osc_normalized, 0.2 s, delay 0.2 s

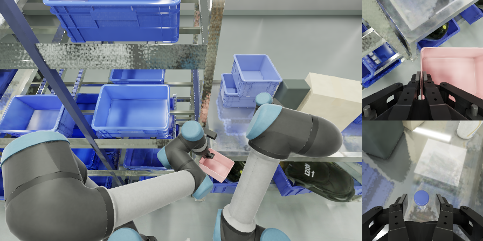R 646 -490 109, 19 -51 -84, -94 -34 0, 45. L 383 -49 170, 20 -26 -95, -59 -80 9, 3. Camera -74 65 946, 66 0 -75, 0 -100 0

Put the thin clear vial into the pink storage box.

[0.002, -0.007, -0.007, 0.000, 0.000, 0.000, -0.07, 0.000, 0.000, 0.000, 0.000, 0.000, 0.000, 1.00]
